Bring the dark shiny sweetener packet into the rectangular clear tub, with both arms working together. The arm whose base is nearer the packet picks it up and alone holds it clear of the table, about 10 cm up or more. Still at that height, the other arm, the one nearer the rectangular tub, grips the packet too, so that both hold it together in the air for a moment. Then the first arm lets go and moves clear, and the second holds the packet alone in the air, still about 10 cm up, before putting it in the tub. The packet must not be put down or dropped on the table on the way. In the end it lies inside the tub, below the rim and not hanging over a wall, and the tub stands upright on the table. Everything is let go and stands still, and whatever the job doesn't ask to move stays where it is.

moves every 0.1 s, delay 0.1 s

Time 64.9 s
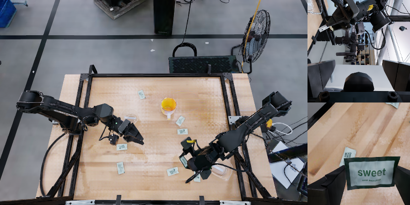C565 R538727281450586488440476576050 L487693297584503446503400499079

R576534497511482472490
R573526504511484473490
R565519508510487476490
R554512510509490481490
R540506510507493486490
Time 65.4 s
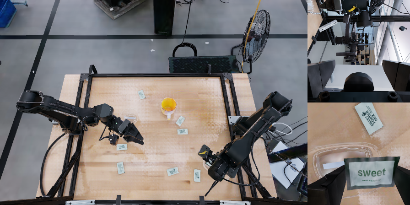C565 R572739282494600498416496554050 L487693297584503446503400499079

R524502507504496491490
R509501503502498497490
hold
hold
hold
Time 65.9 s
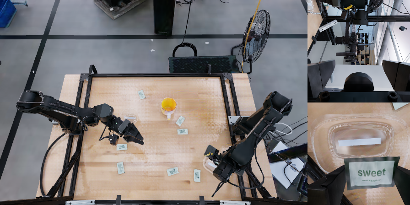C565 R578740284501600502414500551050 L487693297584503446503400499079

hold
R500503498
R501507496
R501511495
R502512495
R502512496
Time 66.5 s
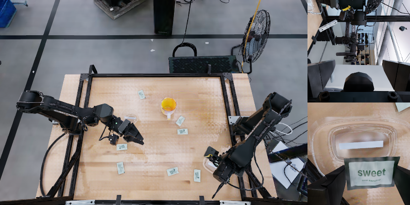C565 R579743283501600501414500551050 L487693297584503446503400499079

R501513496
R501513496
R501513497
R501514498
R501514498
